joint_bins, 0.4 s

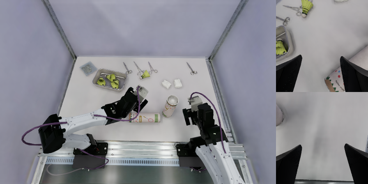R joints 12 22 29 -46 11 -12, 181 -308 131, 78 -3 -63, 20 -94 28, 84. L joints -60 72 46 -2 -26 4, 255 33 184, 78 -45 -44, -58 -77 -27, 73. Camera -171 16 963, 52 1 -86, 1 -100 -1

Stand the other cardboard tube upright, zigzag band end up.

171 136 138 113 152 150 255 167 126 148 89 158 137 205
